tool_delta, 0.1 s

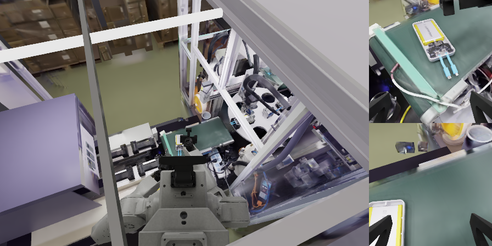R 39 1333 734, 3 62 79, 100 -1 -3, 89. L -103 1333 538, 29 51 81, 94 1 -34, 89. Camera 1599, 0 84 54, 100 0 0

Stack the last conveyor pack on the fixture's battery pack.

R506527505498500502501 L516504529507501495501
